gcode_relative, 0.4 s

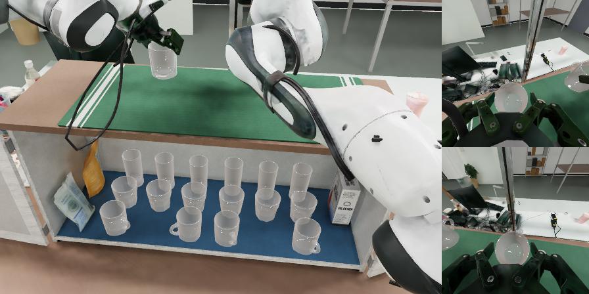R 714 -44 527, 71 10 -70, 13 -99 0, 88. L 726 196 530, 65 -24 -72, -34 -94 1, 87. Camera -177 1 903, 79 3 -61, 6 -100 2

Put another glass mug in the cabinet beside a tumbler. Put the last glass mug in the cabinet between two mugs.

T1 G91 G1 X1.2 Y1.7 Z-0.7 A-0.2 B-0.2 C0.0 S83.6
T2 G91 G1 X-0.3 Y-0.3 Z0.1 A0.0 B0.0 C0.0 S83.5
